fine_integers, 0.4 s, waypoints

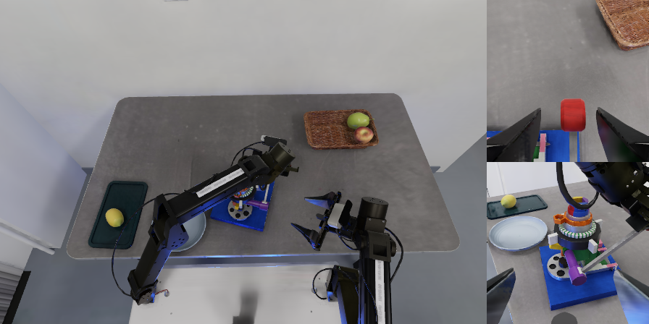R 174 -183 245, 47 82 -32, 87 -50 0, 83. L 376 -115 213, 70 -19 -69, -26 -96 0, 46. Camera -121 -34 986, 53 2 -85, -1 -100 -3
17359,-18291,24519,-18784,-10835,-13443,8321,37588,-11544,21310,27699,-3716,11949,4623

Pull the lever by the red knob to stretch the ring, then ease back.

17375,-18309,24506,-18789,-10833,-13445,8404,38344,-12002,20421,27645,-3791,11827,4588
